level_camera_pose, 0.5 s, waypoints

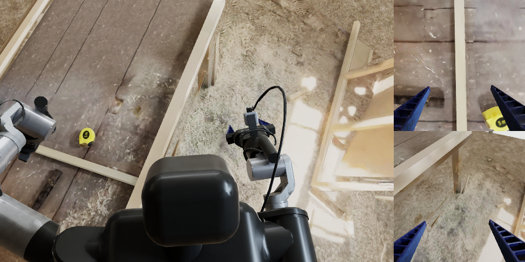R 156 1144 510, -17 56 81, 98 -2 22, 103. L -586 1129 436, -42 90 14, 32 1 95, 103. Camera 1260, -1 92 39, 100 1 0
R539786377483556581598498522103 L354782359458590514532501595103

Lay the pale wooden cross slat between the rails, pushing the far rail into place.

done
